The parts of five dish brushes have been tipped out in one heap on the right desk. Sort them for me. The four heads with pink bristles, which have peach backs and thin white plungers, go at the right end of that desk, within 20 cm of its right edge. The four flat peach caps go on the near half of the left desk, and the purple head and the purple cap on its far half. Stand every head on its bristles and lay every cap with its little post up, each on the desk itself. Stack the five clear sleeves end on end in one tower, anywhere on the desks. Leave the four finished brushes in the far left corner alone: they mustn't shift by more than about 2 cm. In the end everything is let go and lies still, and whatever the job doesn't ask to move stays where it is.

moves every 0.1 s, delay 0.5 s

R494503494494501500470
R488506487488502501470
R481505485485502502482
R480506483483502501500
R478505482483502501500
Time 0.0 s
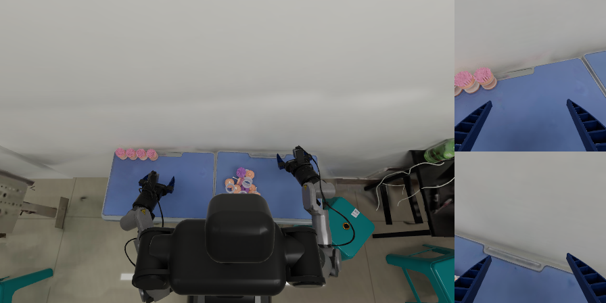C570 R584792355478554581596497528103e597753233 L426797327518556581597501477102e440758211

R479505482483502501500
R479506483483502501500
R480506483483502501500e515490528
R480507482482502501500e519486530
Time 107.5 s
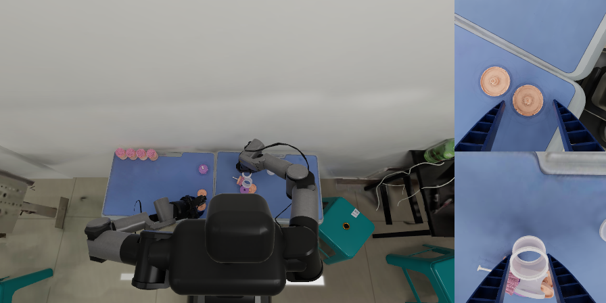C570 R534831339501600500600499498048e574726300 L470832294544587524548500412065e394732250

hold
hold
hold
hold
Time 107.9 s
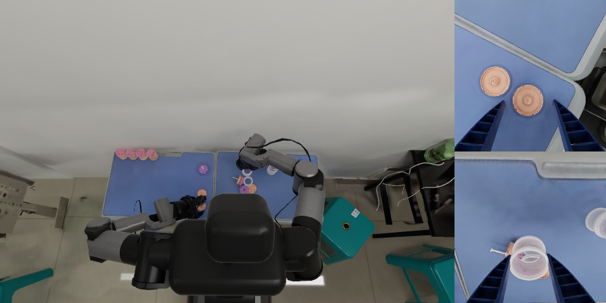C570 R534819339500600501600500498048e579721301 L470832294544587524548500412065e394732250

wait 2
R509497490500494500490
R519494479500489500490
R517496482500491500490
R518495482500490500490
R522493479500487500490
R524493479500487500490
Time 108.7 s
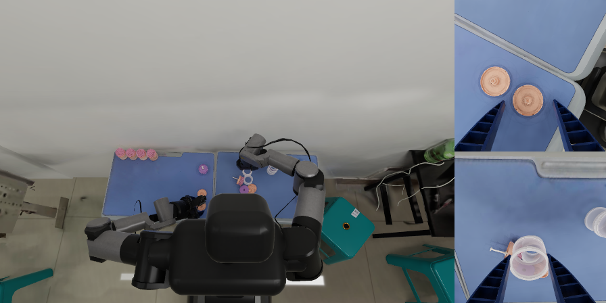C570 R535819338500600500600500499048e581721301 L470832294544587524548500412065e394732250

R525492482500485500490
R529490484500483500490
R520493490500489500490
R519493498500488500490
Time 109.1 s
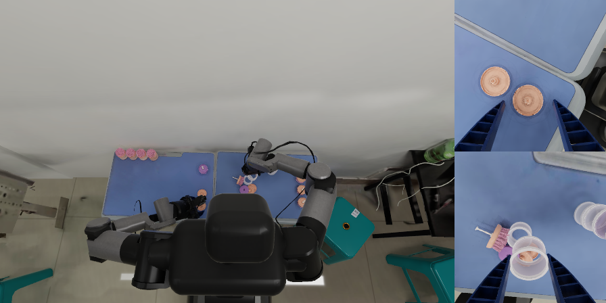C570 R543816331500600501599500514048e591718298 L470832294544587524548500412065e394732250

R524490503500482500490
R528489516500483499490
R522490526500485500490
R517492527501489500490
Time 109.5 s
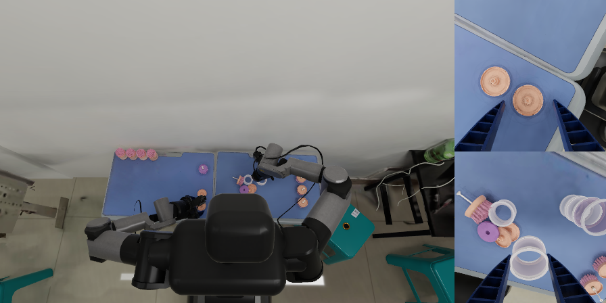C570 R553812324500600500594500535048e602712294 L470832294544587524548500412065e394732250

R515493528501490500490
R513494527501488500490
R511494525501490500490
R507496517500493500490
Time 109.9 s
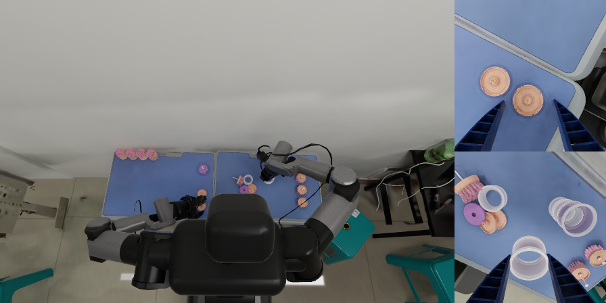C570 R562809327500600499582500557048e606708292 L470832294544587524548500412065e394732250

R505502514500497500490
R504506511500498500490
R504506509
R503505508501498500490
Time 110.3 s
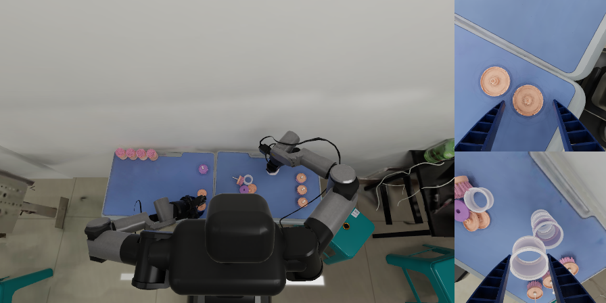C570 R568806338500600500571500570048e604707294 L470832294544587524548500412065e394732250

R502504507
R501506504
R500507501
R499508500
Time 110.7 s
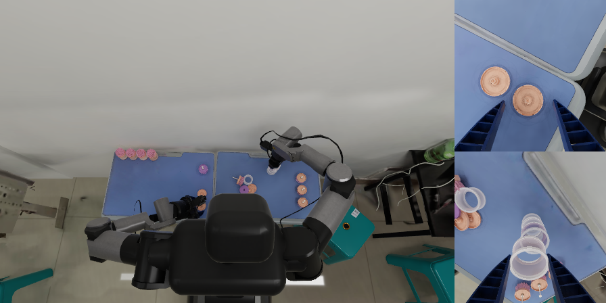C570 R571807343500600500567500574048e602708296 L470832294544587524548500412065e394732250

R500507500
R500504500500499500519
R500502501500499500519e498497503
R499501501500500500516
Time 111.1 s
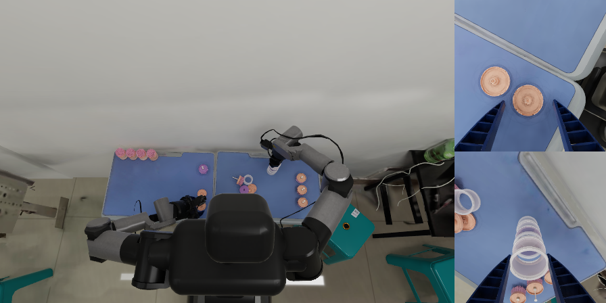C570 R571809345500600501566500575048e600709296 L470832294544587524548500412065e394732250

hold
hold
hold
hold
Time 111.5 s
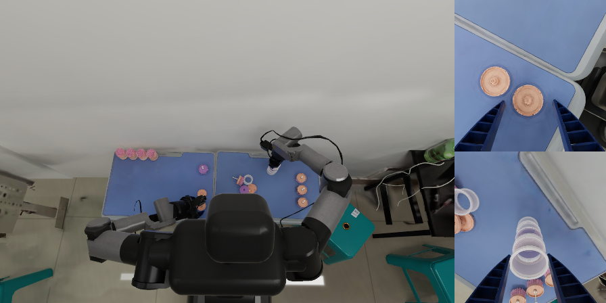C570 R571811345500600500566500575057e600710296 L470832294544587524548500412065e394732250

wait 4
R499486499500500500507
R497471499500500500507
R484475495501499501500
R472486490502499502500
R469493485502499503500
R469495487502499503500
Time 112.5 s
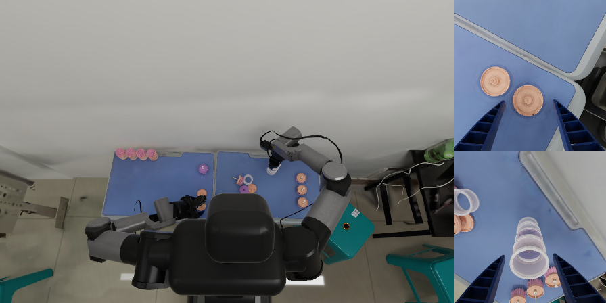C570 R571810345500600500566500575067e600708297 L470832294544587524548500412065e394732250

R468498486502499503500
R467499486503499503500
R467505485503499503500
R467511484503498504500
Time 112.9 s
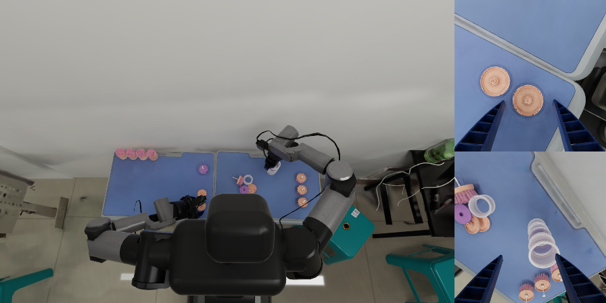C570 R564802342498600502566500575072e601704297 L470832294544587524548500412066e394732250

R469513484502498504500
R477521487
R483528490
R488530491
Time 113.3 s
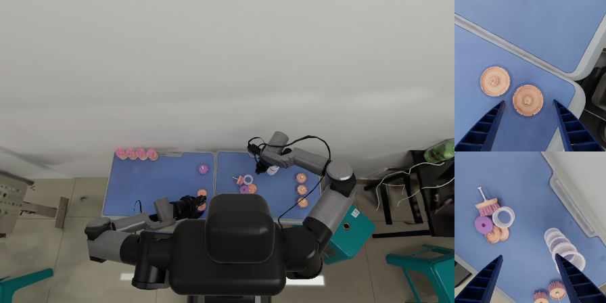C570 R551802336494600506567499574072e601705297 L470832294544587524548500412066e394732250

R493518494
R497515497
R500517499
R500518497e497515496
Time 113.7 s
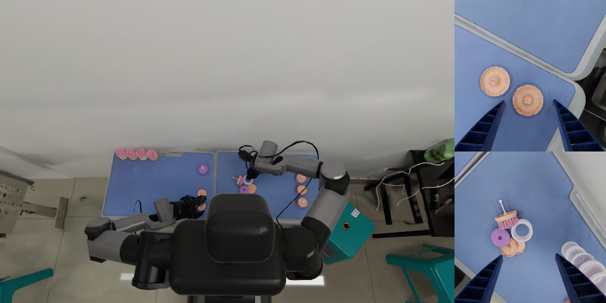C570 R540808332490599509566500575072e598709298 L470832294544587524548500412066e394732250

R501514498e498513496
R500511498
R500509500
R500508499
